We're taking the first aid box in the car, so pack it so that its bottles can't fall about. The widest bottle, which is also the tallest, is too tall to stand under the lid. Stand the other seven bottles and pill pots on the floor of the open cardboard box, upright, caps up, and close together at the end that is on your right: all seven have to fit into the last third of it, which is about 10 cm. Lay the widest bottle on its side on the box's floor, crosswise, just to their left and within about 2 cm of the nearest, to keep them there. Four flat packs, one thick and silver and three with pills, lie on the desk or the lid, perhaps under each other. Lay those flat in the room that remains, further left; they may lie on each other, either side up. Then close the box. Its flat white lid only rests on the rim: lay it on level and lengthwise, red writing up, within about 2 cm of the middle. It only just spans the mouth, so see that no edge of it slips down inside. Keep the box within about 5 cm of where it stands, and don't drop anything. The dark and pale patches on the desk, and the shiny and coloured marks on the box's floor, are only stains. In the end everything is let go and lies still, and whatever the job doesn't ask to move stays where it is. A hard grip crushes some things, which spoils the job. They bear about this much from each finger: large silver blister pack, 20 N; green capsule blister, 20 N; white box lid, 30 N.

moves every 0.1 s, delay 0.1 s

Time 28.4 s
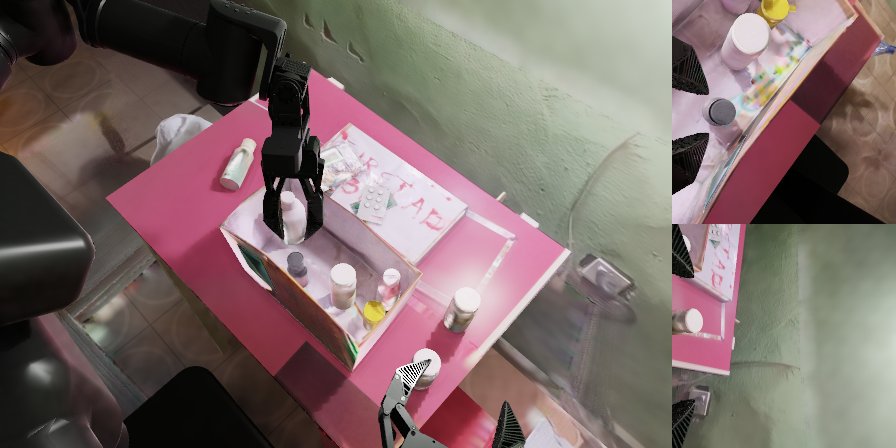C560 R538660291548527583586504449095e443679208 L480691350496588453400500508041e399615395

L499523486
L498519488
L499514492
L500506496
L500502498
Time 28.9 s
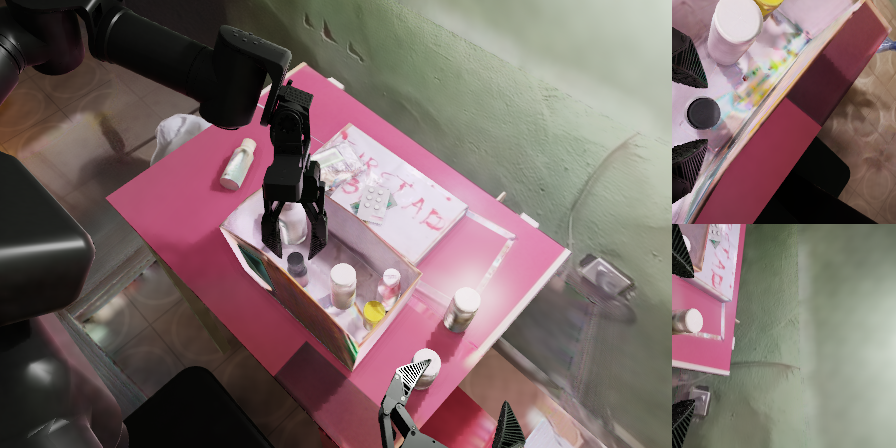C560 R538660291548527583586504449095e443679208 L479699345496588453400500508045e401618394

hold
hold
L501500500500499500460
L501500500500499500460
L500500500500500499465
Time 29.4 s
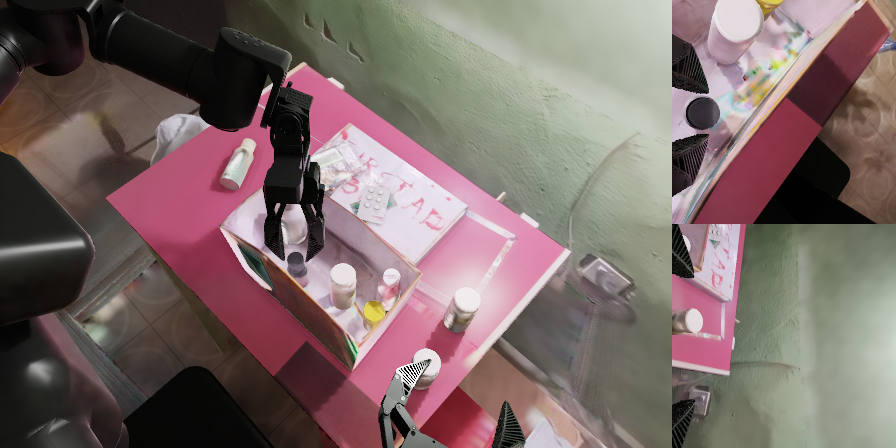C560 R538660291548527583586504449095e443679208 L479699345496588453400500508026e401619394

L500499500500500500476
L500500501500500500476
L500500500500500500476
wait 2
L503493499500496500490
L505487498500492500490
L511471497500484499490
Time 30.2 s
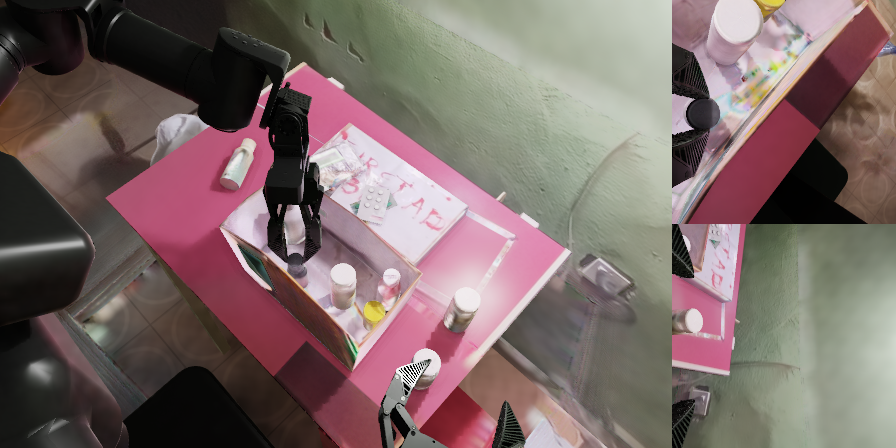C560 R538660291548527583586504449095e443679208 L480697345498588453400499502025e400616395

L515459496500477499490
L517449496501474499490
L518446495501473499490
L519445494501472498490e506486497
L520445493501472498490e515492494
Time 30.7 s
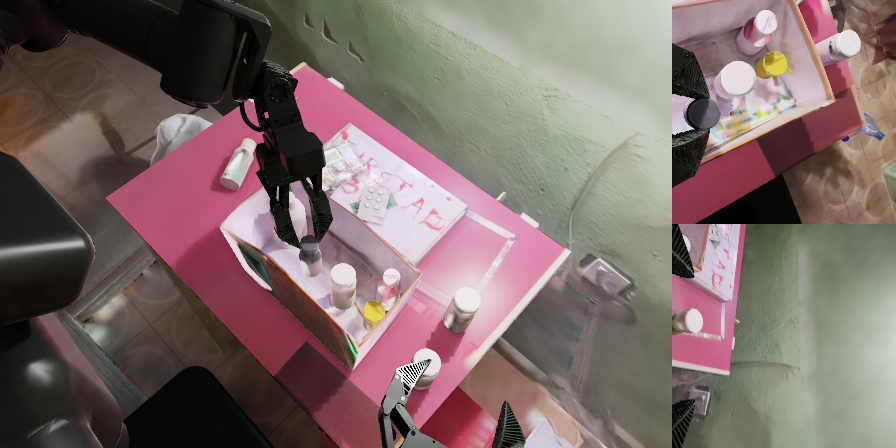C560 R538660291548527583586504449095e443679208 L488675343521589459412499453025e400609394

L520449490500473498490
L522454491500472499490
L527475489499472499490
L532494485498471499490
L535516486498469500490e523490485
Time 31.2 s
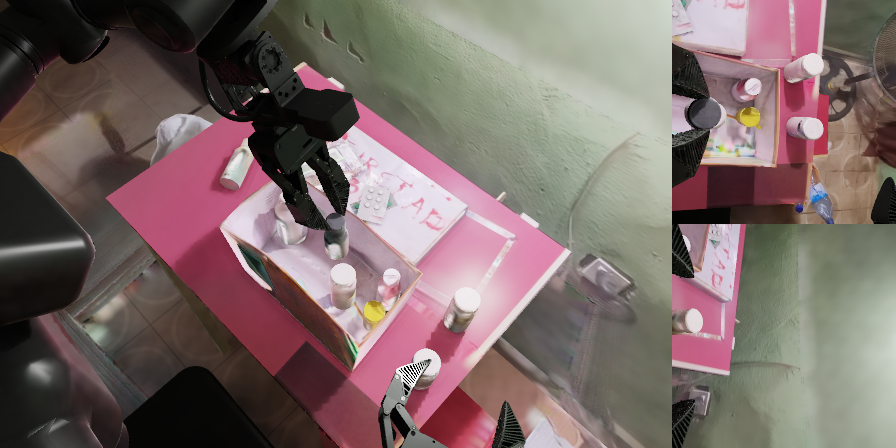C560 R538660291548527583586504449095e443679208 L498659339539588472441500419025e412608389

L540526487499465501490e521487485
L534528495501468502490e518490487
L523525502502476503490e515497489
L508514503502491502490
L502502501
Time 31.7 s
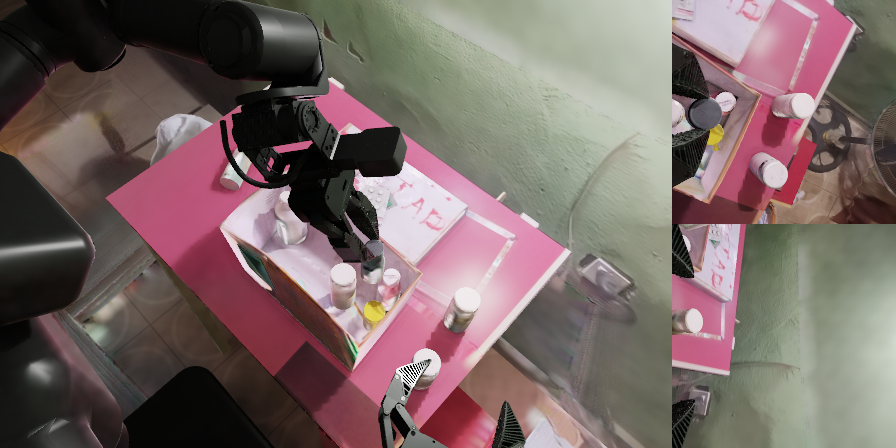C560 R538660291548527583586504449095e443679208 L511668334546588488475500403025e419607384

hold
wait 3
L499505500
L498510500
L498524501
L498535501
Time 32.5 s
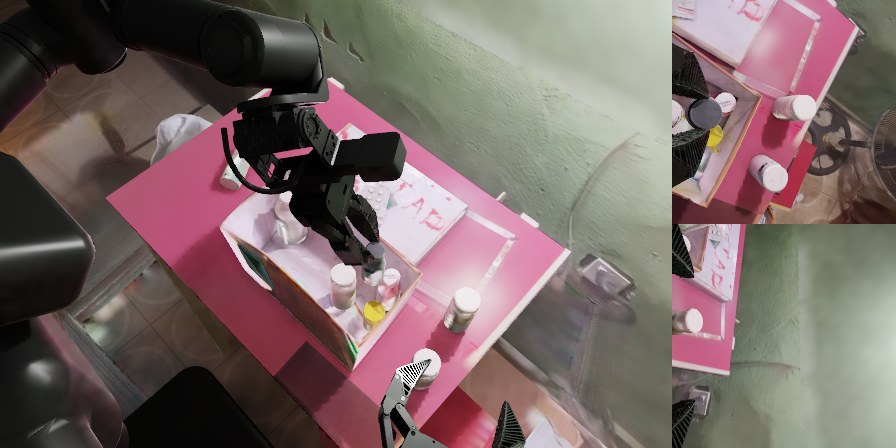C560 R538660291548527583586504449095e443679208 L511672335547588489475501403025e419611384

L496544498
L497546497
L497543497
L498540498
L498530498
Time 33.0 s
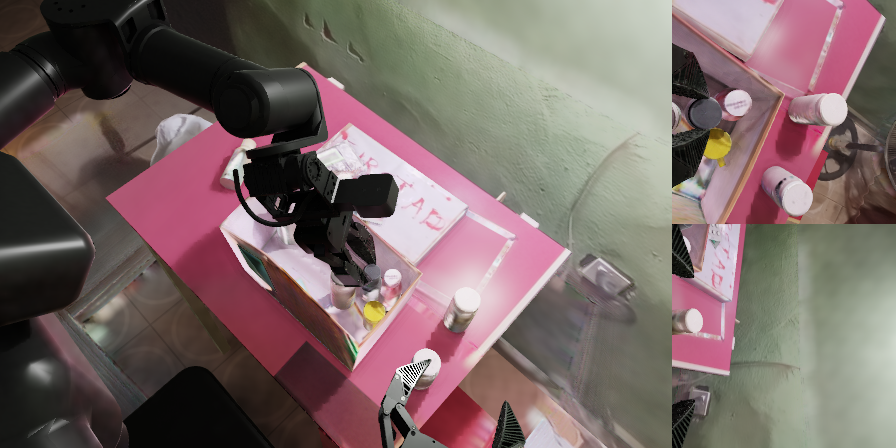C560 R538660291548527583586504449095e443679208 L511692335546588488475500403025e418622385

L497522498
L499513499
L499508500
L500504500
hold
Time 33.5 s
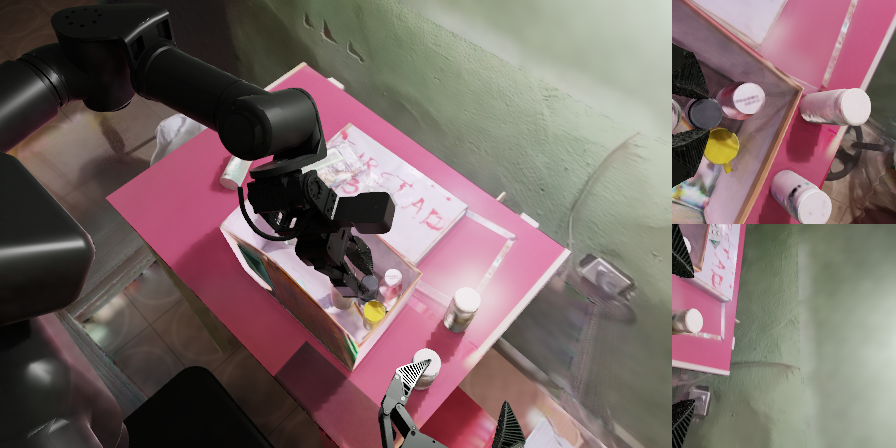C560 R538660291548527583586504449095e443679208 L510699334546588488475500403025e417626385

hold
hold
hold
R500500500500500500464 L500500500500500500514
R500500500500500500464 L500500500500500500507
R500500500500500500469
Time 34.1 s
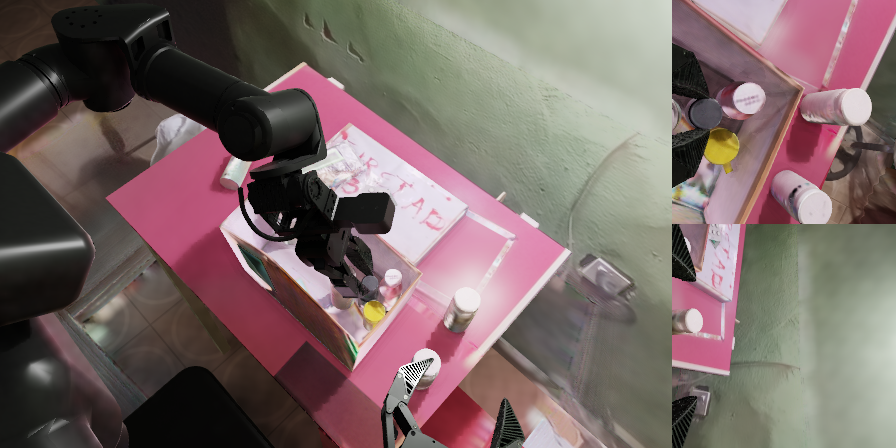C560 R538660291548527583586504449074e443679208 L510699334546588488475500403031e417626385

R500500500500500500484
hold
hold
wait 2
R501504505497502502500 L496492501
R502508510495503504500 L492484502
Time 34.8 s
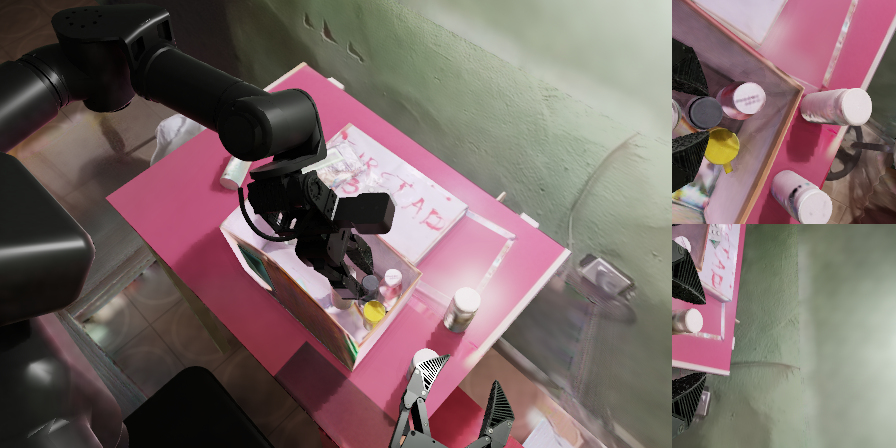C560 R539662290549530582585505447059e447680209 L509699334545588488475499403032e416624386

R503511523490505507500 L484469512501500501500
R505517531486508511500e582500518 L478459521501500503500
R507513541484508511500e609473500 L477455537502500504500
R507516524485508510500e586470488 L488473527502500502500
R506526529478511516500e606443475 L488474532502499503500
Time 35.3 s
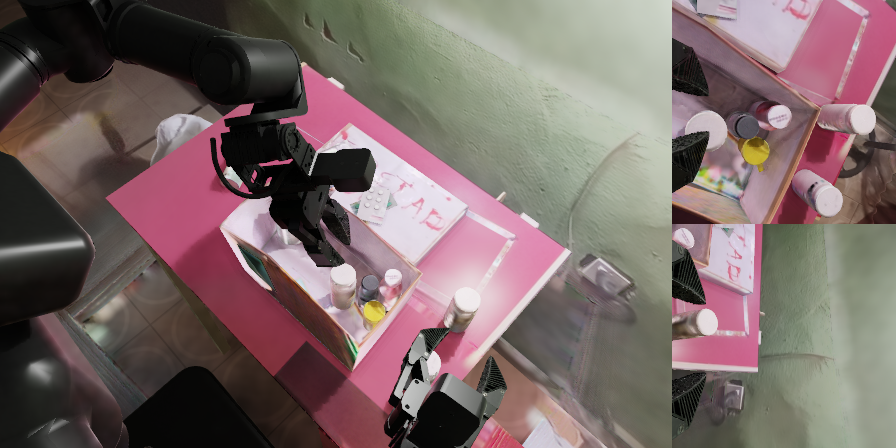C560 R541669302551545574580508440059e469679214 L500683345541591489476499403032e410615390

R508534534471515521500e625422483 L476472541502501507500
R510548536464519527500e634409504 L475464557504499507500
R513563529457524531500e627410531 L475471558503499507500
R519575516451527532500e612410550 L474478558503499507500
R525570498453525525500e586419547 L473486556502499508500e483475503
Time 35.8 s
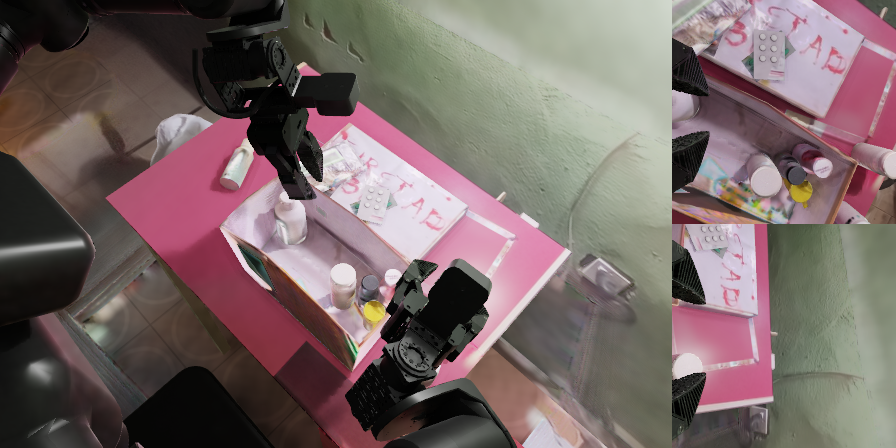C560 R538674327541567562573516434059e499663217 L486671370527596493474500403032e403604393

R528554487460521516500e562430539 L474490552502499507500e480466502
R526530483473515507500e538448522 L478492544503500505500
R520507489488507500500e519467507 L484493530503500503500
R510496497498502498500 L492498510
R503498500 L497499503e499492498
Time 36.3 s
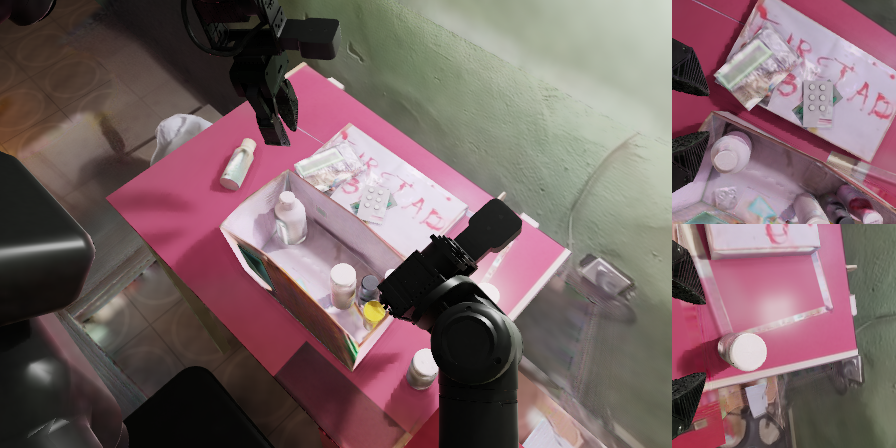C560 R545688323538588527558500419059e518644227 L478668388519598495475500403032e397596394

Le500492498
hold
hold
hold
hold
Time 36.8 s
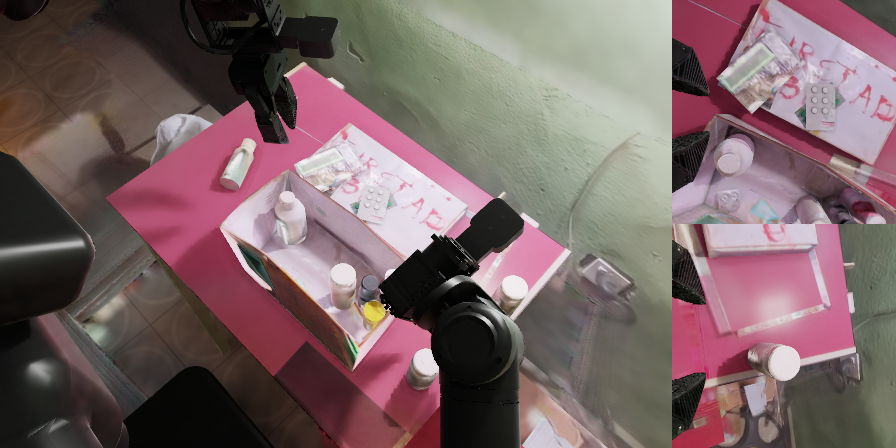C560 R545688323538588527558500418059e518643227 L477668388519598495475500403032e397595393

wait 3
R509500502
R518500504
R534499508
R546499512e511481518
R540498510e510479515
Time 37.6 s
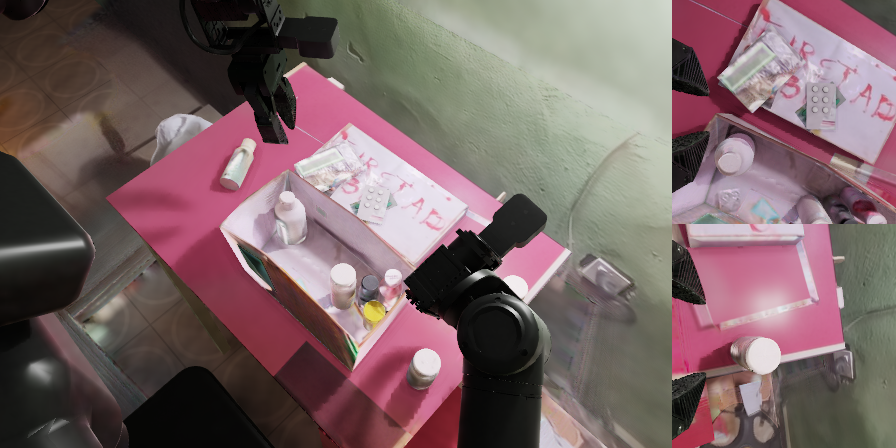C560 R556689327537589528559501419059e520641230 L477668388519598495475500403032e397595393

R531495505
R516497502
R504499501
hold
hold
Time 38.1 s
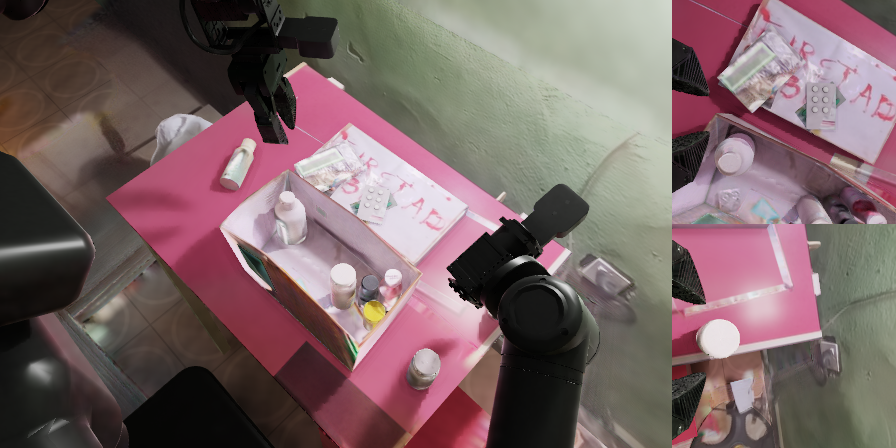C560 R564687328539588527558500418059e522637235 L477668388519598495475500403032e397595393

hold
R502507502
R505512503
R507519505
R509525506
R506522504
R503516502
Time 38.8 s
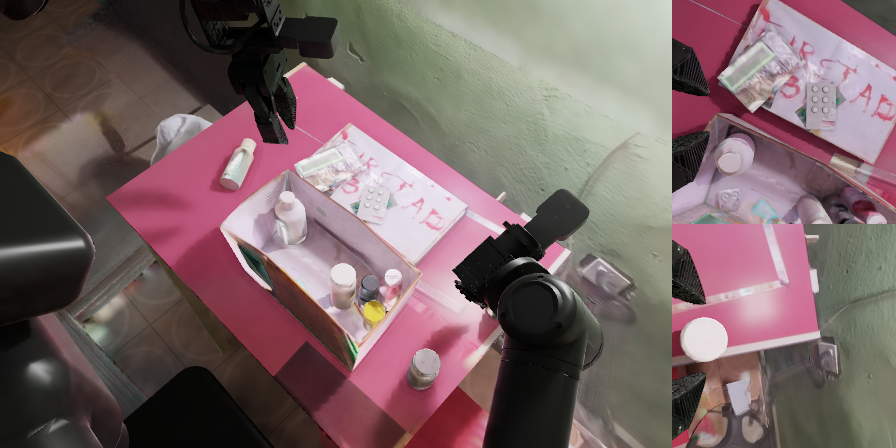C560 R568695331539588528558500418059e522638237 L477668388519598495475500403032e397595393

R501508501
R499505499
R500502499
R500502499
R500502499
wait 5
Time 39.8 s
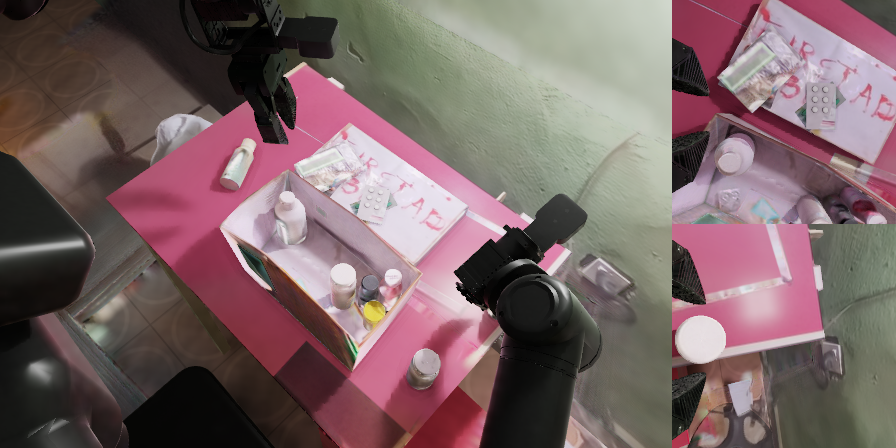C560 R569697331539588527558500418059e522639238 L477668388519598495475500403032e397595393

R500500500500500500460
R500500500500500500460
R500500500500500500460
R500500500500500500463
R500500500500500500463
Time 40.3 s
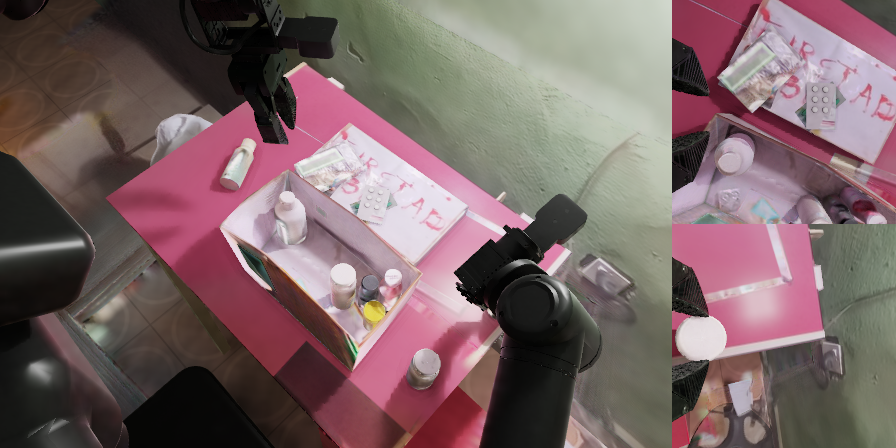C560 R569697331539588527558500418038e522639238 L477668388519598495475500403032e397595393

R500500500500500500463
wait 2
R499493500
R497486501
R489470504
R482457507
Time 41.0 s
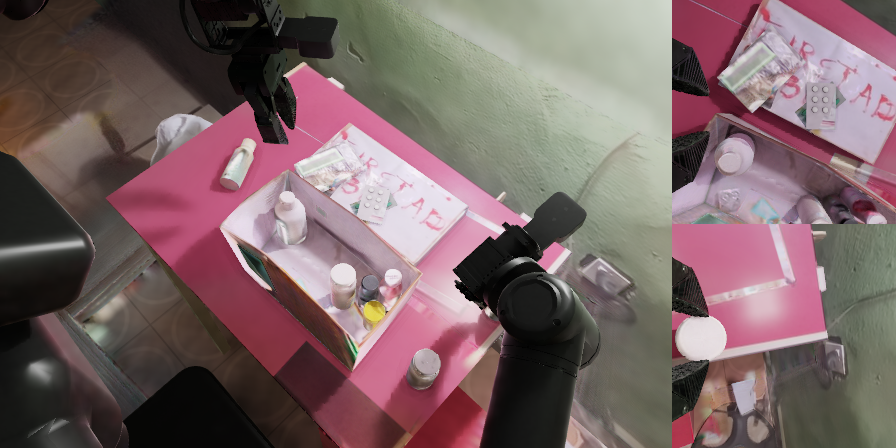C560 R566694331537589526558499418038e522638238 L477668388519598495475500403032e397595393

R473450511
R466449512
R462449513e508474502
R460450514e511453499
R462456510500499497490
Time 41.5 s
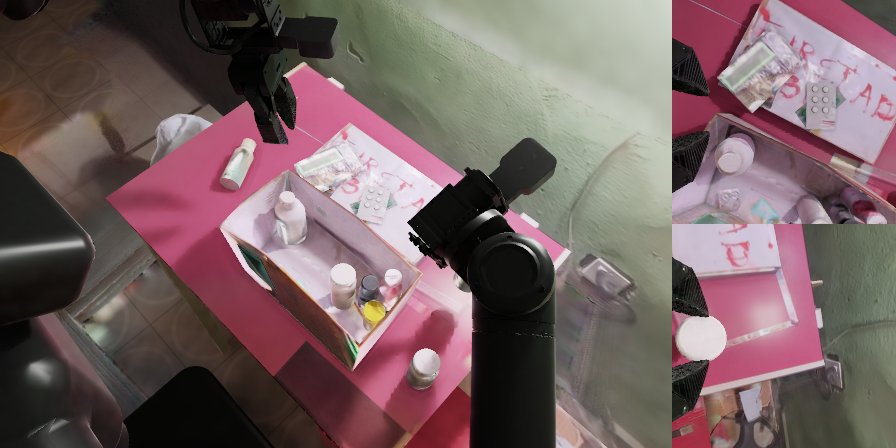C560 R547671336536589527558502418038e524629240 L477668388519598495475500403032e397595393

R460460510500500496490
R452476512
R449487513501499497490
R447497514
R448500513
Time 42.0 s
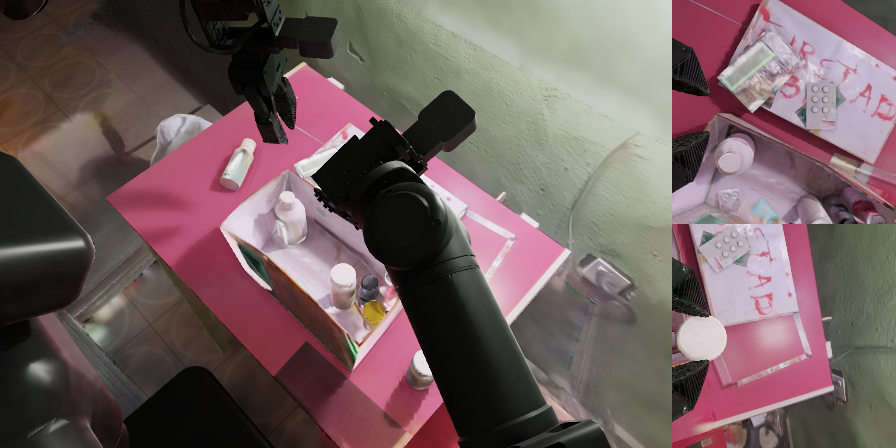C560 R523663343538589527557501418038e527612245 L477668388519598495475500403032e397595393

R462500509
R476499506
R490498503e498488506
R496498501e499491502
R501496500
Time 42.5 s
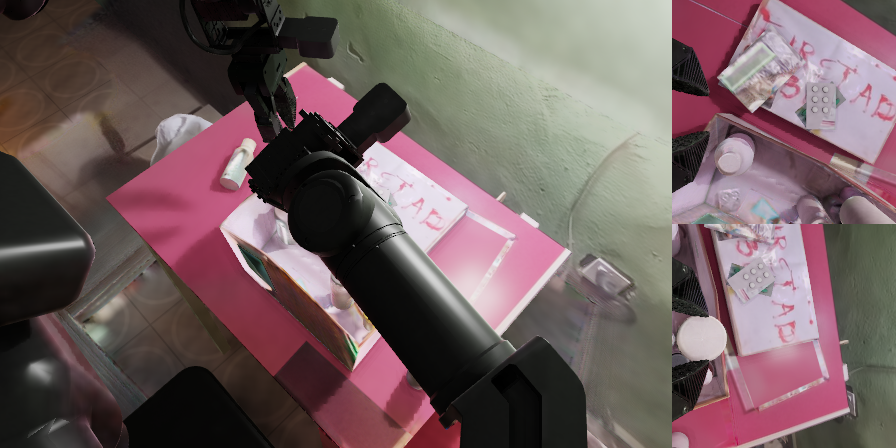C560 R511663346538588527558500418038e526606252 L477668388519598495475500403032e397595393

R500498500
hold
hold
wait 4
R500504501
R499508501
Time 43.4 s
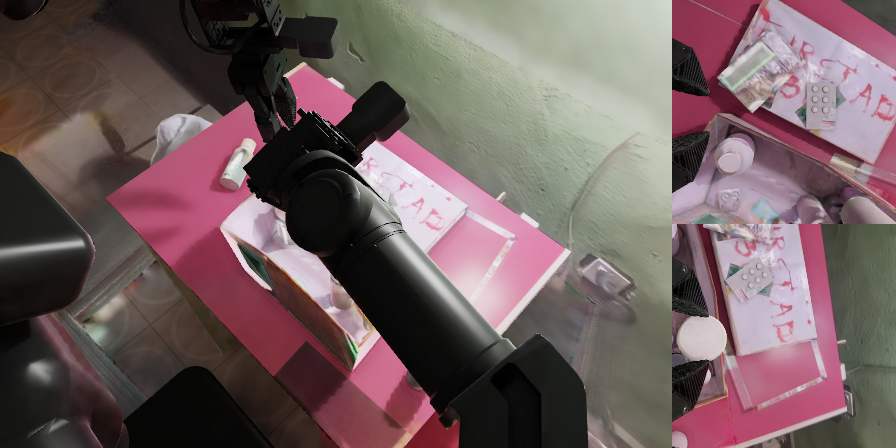C560 R511663346539588528558500418038e526605252 L477668388519598495475500403032e397595393

R499520500
R497531500e499497503
R497540499e499498504
R500538498
R499539498
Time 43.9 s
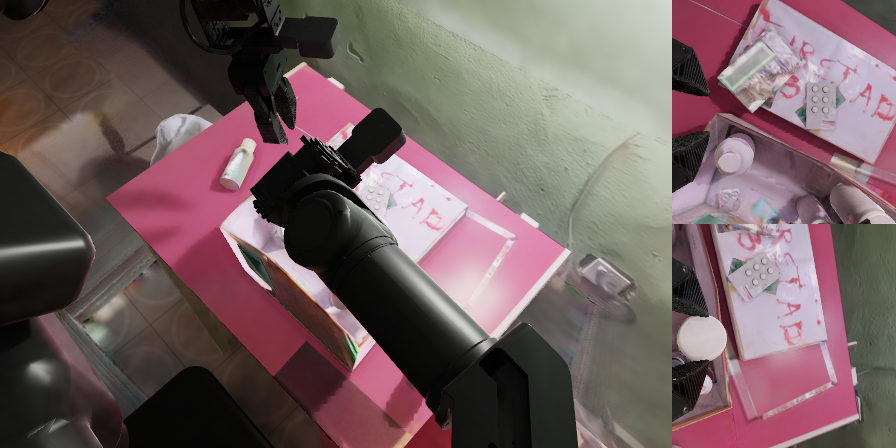C560 R511677347539588528558501418038e526606253 L477668388519598495475500403032e397595393

R498542498
R498539498e499509507
R499535497e499506507
R500523498
R500516499
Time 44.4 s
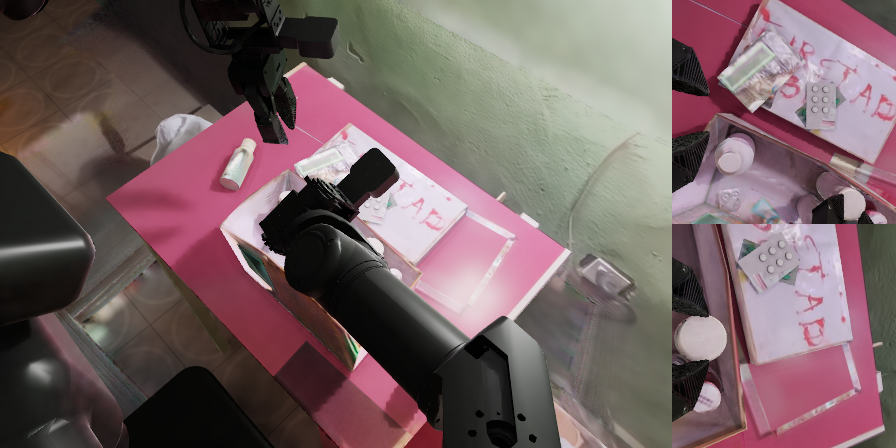C560 R511693346539588528558500418038e526611256 L477668388519598495475500403032e397595393

R499511500
R499508499
R500504500e499494504
R500503500e499493503
hold
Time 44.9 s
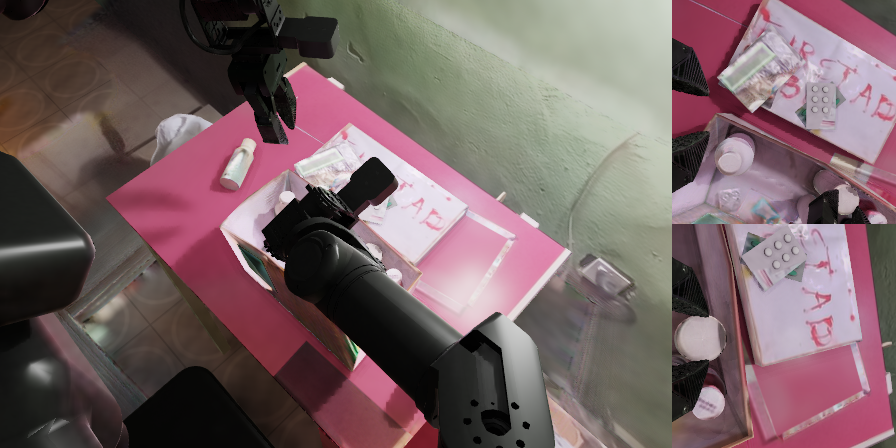C560 R511696346539588527558500418038e525612257 L477668388519598495475500403032e397595393

hold
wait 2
R500500500500500500514
R500500500500500500507
R500500500500500500505
hold
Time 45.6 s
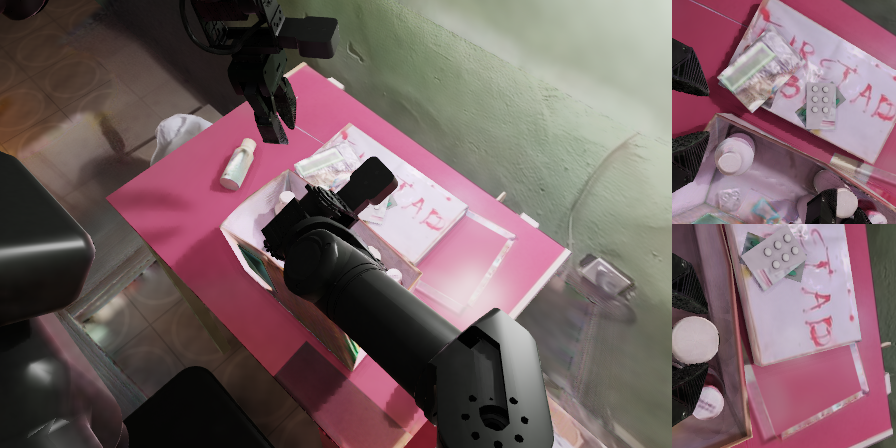C560 R511696346539588527558500418044e525610257 L477668388519598495475500403032e396595394

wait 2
R497492497 L495500505
R493484494 L490500510
R495474481500504500500 L481500519
R498469469500508500500 L475500524e472488503
R509478454501515500500e503486467 L478500521e475485501
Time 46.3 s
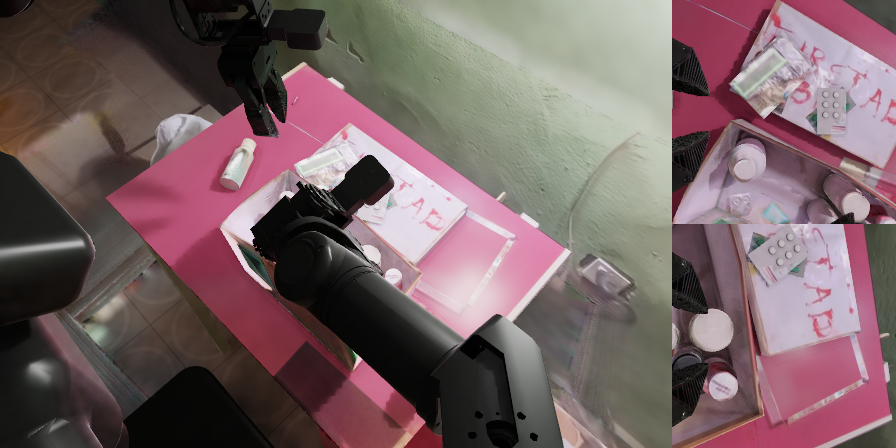C560 R509688339540588524553499415044e526608251 L471669393519598494474499403032e391594395

R519488444501519500500e502490459 L483499518
R526495434499522500500 L492499509
R528497434500523500500 L497500503
R526506443500520501500 Le501487496
R525513453500516501500 Le501485494
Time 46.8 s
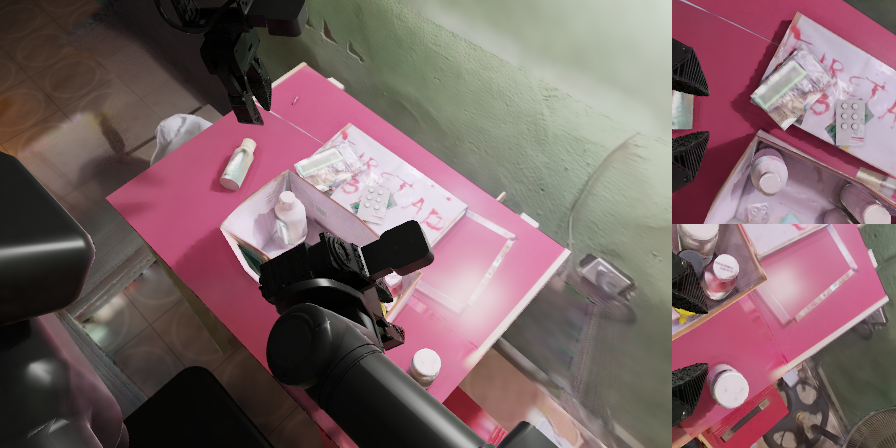C560 R521685310546588509519501402044e526606232 L467669397519598493475499403032e384590395

R518517471499510500500e496501479 L499499504
R511519484499505501500e499497494 L500499502
R506509496
R504501498 Le502492497
Le502492497
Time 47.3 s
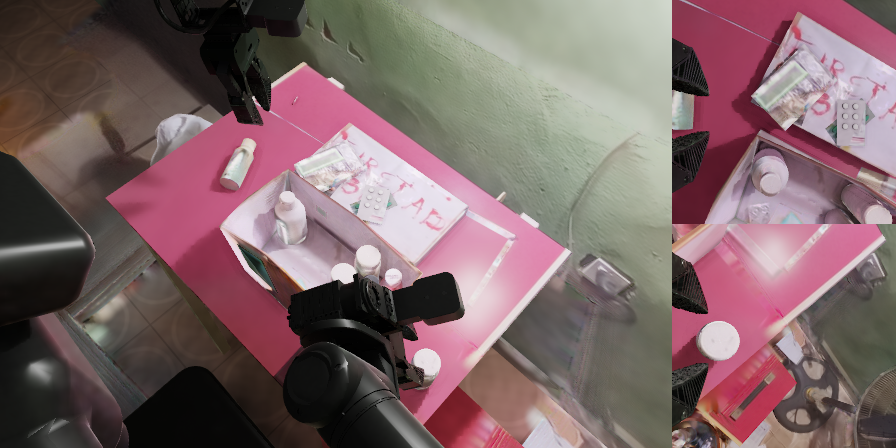C560 R526691302547588505510500400044e524607224 L467669397519598494475499403032e384587394

L500499502
hold
hold
hold
hold
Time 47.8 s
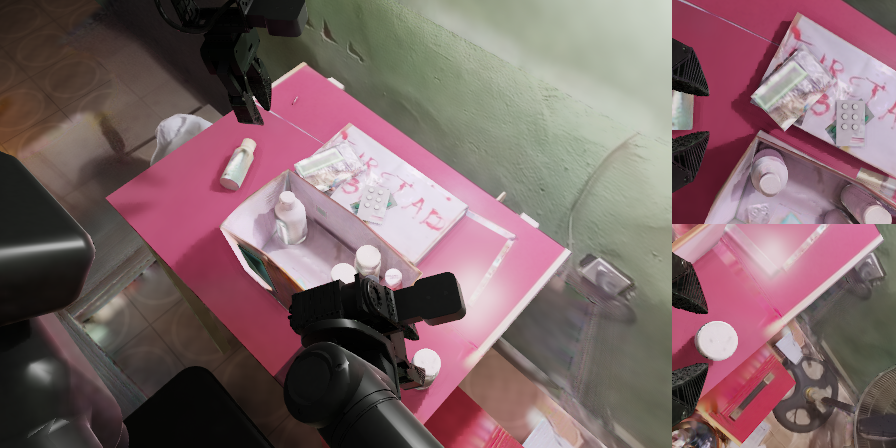C560 R526691302547588505509500400044e524607224 L467668398519598495475500403032e384586394

R502506500500500500515
R504512499500500500515
R507520498499500500511
R509525499e502500509
R507521499e502497509
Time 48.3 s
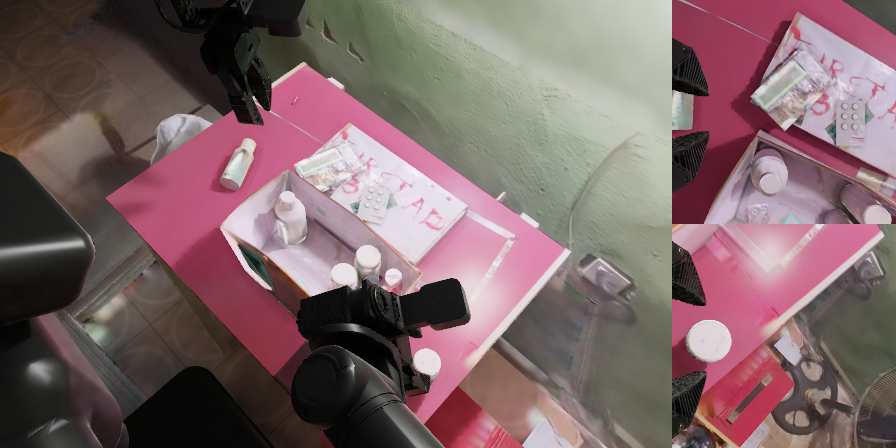C560 R529698302546588505509501400058e525608225 L467668398519598495475500403032e384586393

R506512499
R504505501
R501502500
hold
hold
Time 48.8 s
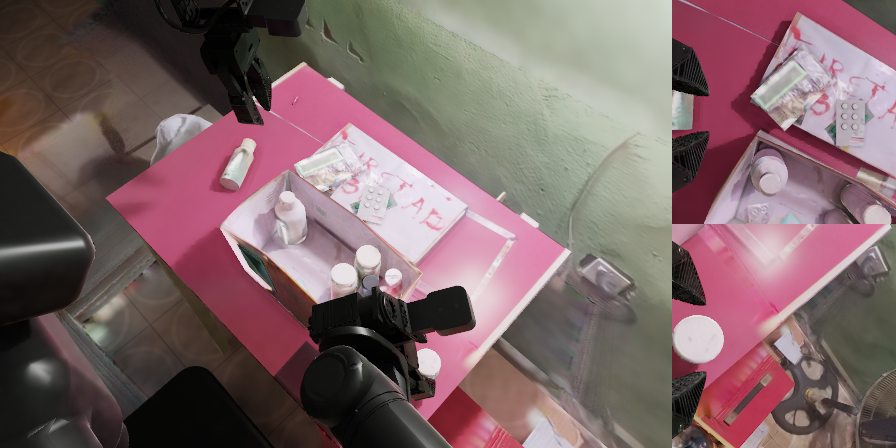C560 R531701302547588504509500400058e525608226 L467668398519598495475500403032e384586393

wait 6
R500500500500500500460
R500500500500500500460
R500500500500500500460
R500500500500500500463
R500500500500500500463
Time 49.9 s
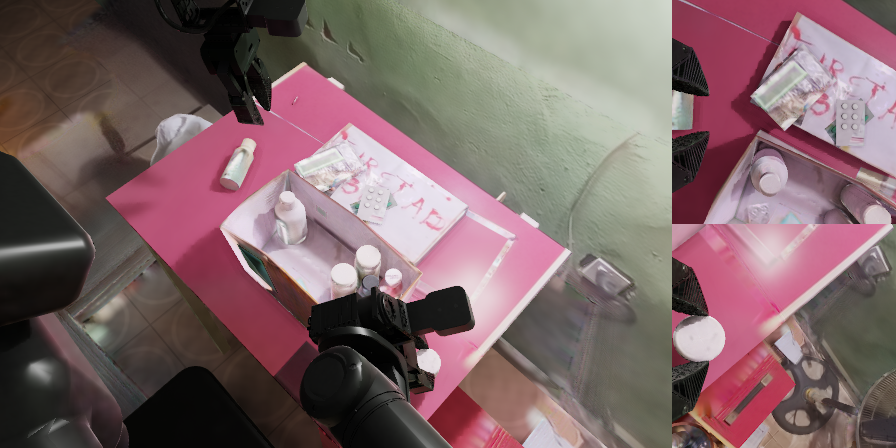C560 R531701302547588504509500400038e525608226 L467668398519598495475500403032e384586393

R500500500500500500463
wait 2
R499497501500496500490
R498493502500492500490
R497485503500483500490
R497477506501476500490
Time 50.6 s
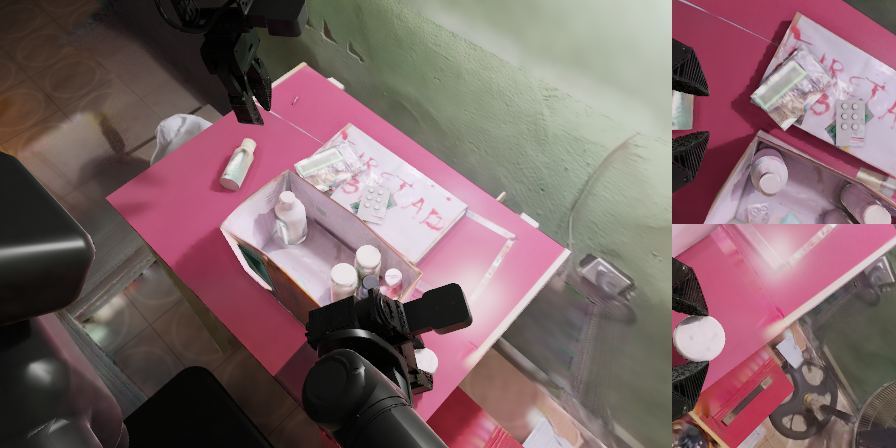C560 R529699302545589510525498403038e523607221 L467668398519598495475500403032e384586393

R499471506502473499490
R500468507503472499490
R501468507503472499490
R502467508502472499490
R501467509502472498490
